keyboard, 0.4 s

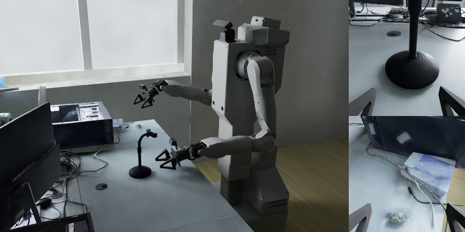R -238 722 2199, -67 49 -55, -63 0 77, 89. L -74 821 1562, -93 19 -33, -33 0 94, 75. Base. Head 0 38. Camera 869, 0 34 94, 100 0 0

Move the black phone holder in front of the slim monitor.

R> x1 L> x1 B 20 -4 0.0
